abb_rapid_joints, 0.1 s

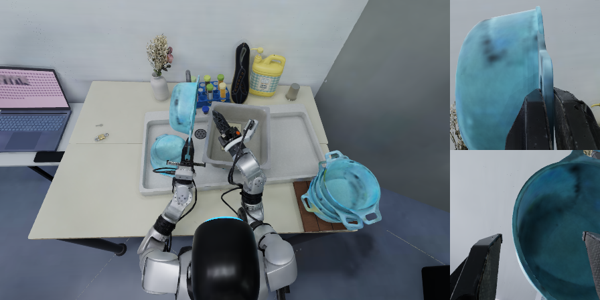R joints -60 7 -11 -13 92 27 -49, 398 6 355, 85 50 19, 30 -15 -94, 45. L joints -27 24 -21 -16 -8 -10 25, 359 90 283, 79 -14 60, -9 -99 -11, 5. Camera -21 27 868, 51 -7 -86, -4 -100 5
T_ROB_R: MoveAbsJ [-60.3,6.7,-11.2,-13.1,91.6,26.6,-48.8], vmax, fine, tool0;
T_ROB_R: g_MoveTo 44.7;
T_ROB_L: MoveAbsJ [-26.6,23.9,-21.4,-16.2,-7.6,-9.6,25.5], vmax, fine, tool0;
T_ROB_L: g_MoveTo 4.9;

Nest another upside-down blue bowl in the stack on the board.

T_ROB_R: MoveAbsJ [-63.6,8.2,-9.6,-11.1,90.2,25.7,-47.7], vmax, fine, tool0;
T_ROB_R: g_MoveTo 45.4;
T_ROB_L: MoveAbsJ [-27.3,22.0,-23.0,-16.2,-6.7,-9.9,26.0], vmax, fine, tool0;
T_ROB_L: g_MoveTo 0.0;
